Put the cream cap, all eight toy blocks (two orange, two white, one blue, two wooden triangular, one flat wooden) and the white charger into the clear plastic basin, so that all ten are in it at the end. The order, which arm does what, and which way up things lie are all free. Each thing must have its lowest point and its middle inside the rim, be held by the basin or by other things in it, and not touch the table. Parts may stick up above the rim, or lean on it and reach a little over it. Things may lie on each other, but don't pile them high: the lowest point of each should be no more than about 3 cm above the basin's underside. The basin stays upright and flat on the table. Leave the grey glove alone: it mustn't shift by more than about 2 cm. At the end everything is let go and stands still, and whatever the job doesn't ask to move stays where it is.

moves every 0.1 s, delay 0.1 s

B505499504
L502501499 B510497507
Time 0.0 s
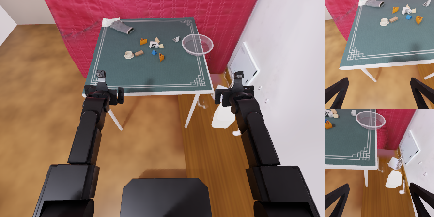C560 R572626348509554584599483500099e579602231 L438626349492554584599514501099e431603232

L502501499 B515496510
B518495511
B520495512
B520494512
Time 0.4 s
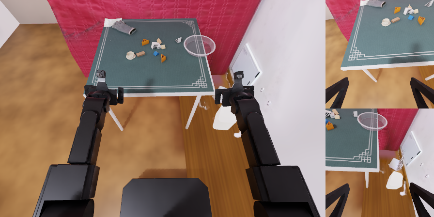C560 R575628351509554584599483500099e582604234 L440628352491554584599514501099e434605235

B520494512
B520494512
B520494512
B520494512
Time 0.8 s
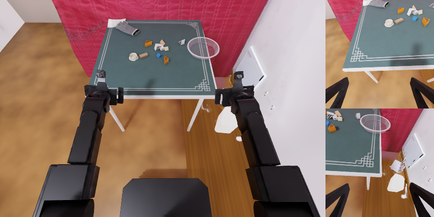C560 R572629350508554584599483501099e580605233 L437628350491554584599514502099e432605233

B520494512
B520494512
B520494512
B520494512
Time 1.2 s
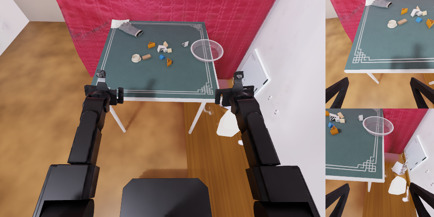C560 R575630350508554584599483501099e583606233 L440630350491554584599514502099e435607233

B520494512
B520494512
B520494512
B520494512
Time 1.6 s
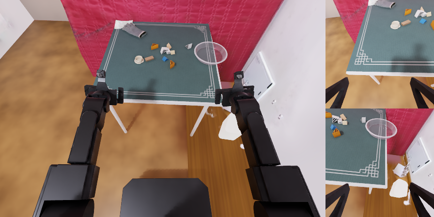C560 R575631351508554584599483502099e584607234 L441630350490554584599514502099e436607233

B520494512
B520494512
B520494512
B520494512
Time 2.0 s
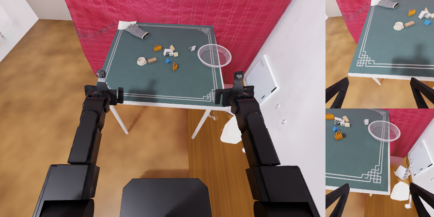C560 R573631352507554584599483502099e583607234 L439630351490554584599514503099e435607233

B520494513
B520494513
B520494512
B520494512
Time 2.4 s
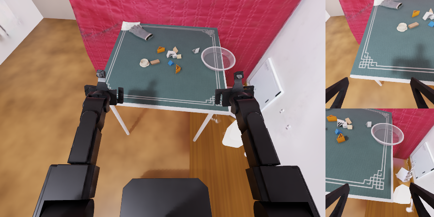C560 R574630352509554584599483501099e582605235 L440629353491554584599514501099e434606236

B520494512
B520494512
B520494513
B520494513
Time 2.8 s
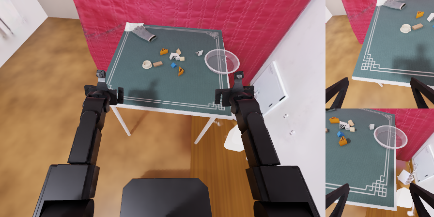C560 R576631348510554584599483500099e582607231 L441631351492554584599514500099e434608233

B520494512
B520494512
B520494512
B520494512
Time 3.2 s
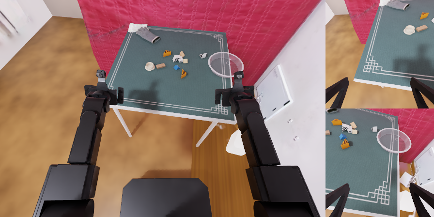C560 R573632350508554584599483501099e582607233 L439631350491554584599514502099e434608233

B520494513
B520494512
B520494512
B520494512
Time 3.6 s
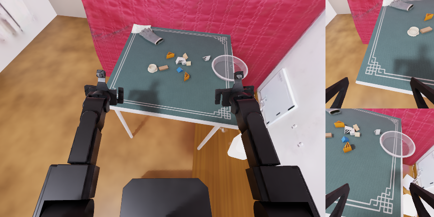C560 R574631350508554584599483501099e582607233 L440630350491554584599514502099e434607233

B520494512
B520494513
B520494512
B520494512
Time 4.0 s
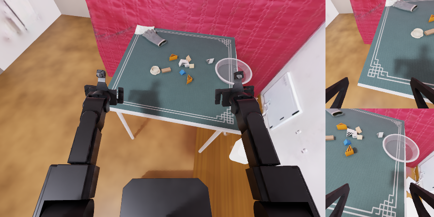C560 R578630352508554584599483502099e587606235 L443630352490554584599514503099e439607234

B520494512
B520494512
B520494513
B520494512
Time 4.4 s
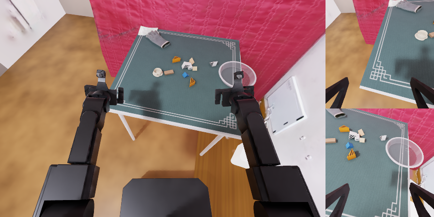C560 R576625349509554584599483500099e583600232 L441624351492554584599514501099e435601234

B520494512
B520494512
B520494512
B520494512
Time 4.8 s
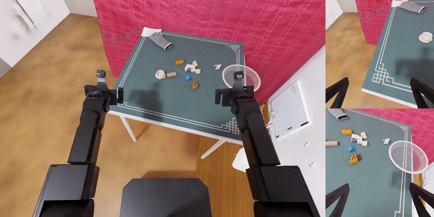C560 R575631348509554584599483500099e582606231 L441630350492554584599514501099e434607233

B520494513
B520494513
B520494512
B520495512
